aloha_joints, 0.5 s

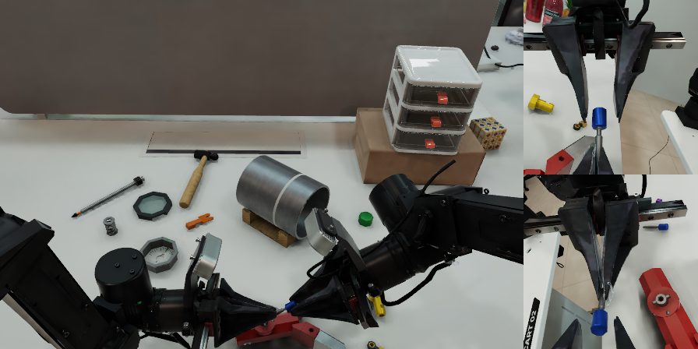R joints 19 102 67 -41 -62 -52, 280 -48 123, -17 87 -47, 94 0 -35, 22. L joints -25 117 38 81 66 -19, 276 -3 108, -1 -100 1, -94 2 35, 4. Camera -43 1 606, 77 0 -63, 0 -100 0
[-0.436, 2.050, 0.659, 1.405, 1.145, -0.338, 0.05, 0.334, 1.776, 1.177, -0.712, -1.075, -0.911, 0.25]

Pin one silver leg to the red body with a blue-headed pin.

[-0.436, 2.050, 0.659, 1.405, 1.145, -0.338, 0.00, 0.337, 1.775, 1.172, -0.682, -1.061, -0.888, 0.26]
